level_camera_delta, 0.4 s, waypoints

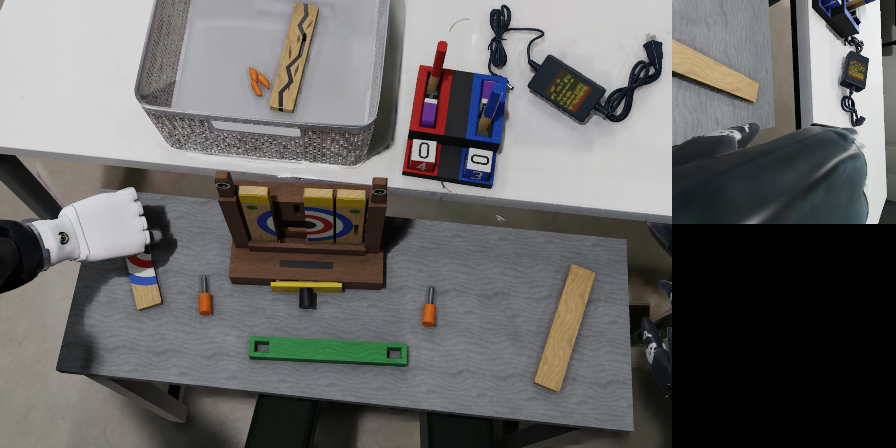R 369 832 219, -32 55 77, 12 -78 61, 45, tips -29 80 169, -31 143 178, -32 98 117, -51 101 113, -69 103 108. L -270 919 329, -9 94 32, 95 -1 30, 48, tips -12 90 170, -14 153 180, 0 104 118, 20 108 119, 38 109 119. Camera 875, 0 93 36, 100 0 0

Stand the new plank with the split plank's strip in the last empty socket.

R500500500500500500507t500500500i500500500 L500529498500500500506t500500500i500499500r500500500
